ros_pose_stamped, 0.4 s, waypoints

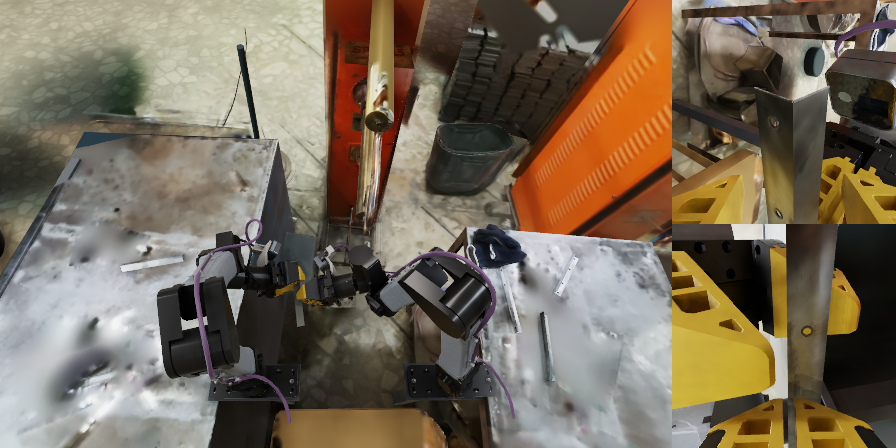R 185 123 89, -16 97 -20, 1 -20 -98, 1. L 226 140 81, 13 -83 -54, 9 -53 84, 45. Camera -81 46 921, 49 -1 -87, 0 -100 1
right_pose: {position: {x: 0.1852, y: 0.1233, z: 0.0893}, orientation: {x: -0.772, y: -0.055, z: 0.058, w: 0.630}}
right_gripper: {position: 0.0015}
left_pose: {position: {x: 0.2260, y: 0.1404, z: 0.0808}, orientation: {x: 0.874, y: 0.073, z: 0.035, w: 0.479}}
left_gripper: {position: 0.0453}

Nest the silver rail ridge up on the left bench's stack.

right_pose: {position: {x: 0.1852, y: 0.1232, z: 0.0890}, orientation: {x: -0.772, y: -0.055, z: 0.058, w: 0.630}}
right_gripper: {position: 0.0000}
left_pose: {position: {x: 0.2252, y: 0.1406, z: 0.0796}, orientation: {x: 0.874, y: 0.073, z: 0.036, w: 0.479}}
left_gripper: {position: 0.0000}
